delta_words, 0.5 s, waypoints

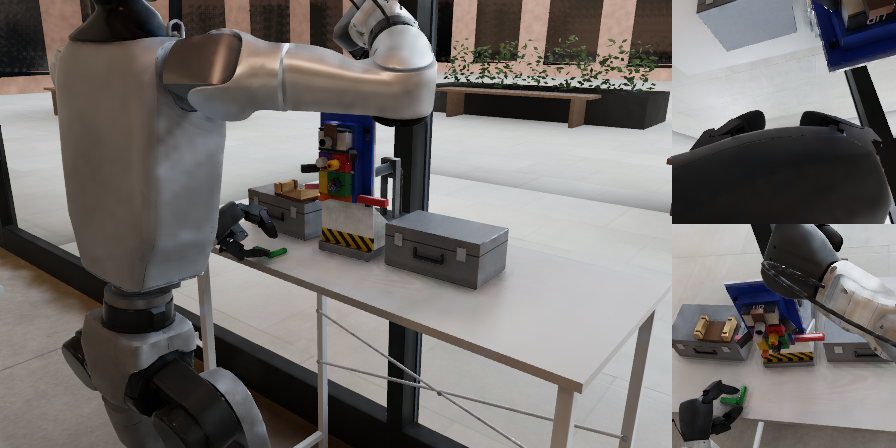R 79 37 914, 50 71 49, -60 -12 79, 31, tips -25 67 129, -26 106 126, -56 47 56. L -125 350 1000, 84 52 15, 33 -71 62, 26, tips 11 60 125, 9 92 130, 44 34 51. Camera 381, 0 30 95, 100 0 0

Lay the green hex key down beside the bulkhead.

R right 0 open 6t500501500i500500500 L left 6 up 8 near 11 tipaway 1 cw 1 open 6t500501500i500499500
